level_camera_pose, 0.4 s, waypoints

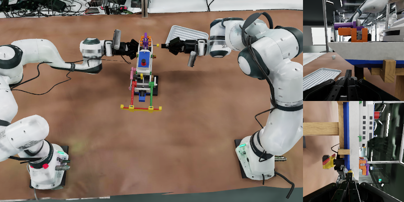R 67 995 801, -100 0 3, 0 -100 -1, 0. L -32 1045 815, 100 1 -4, -4 0 -100, 0. Camera 1221, 0 90 43, 100 0 0
R517749450400500503500400499000 L492761454600501496496500400000

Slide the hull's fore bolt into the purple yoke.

R516749451400499504501400500000 L493761451600501495495500400000
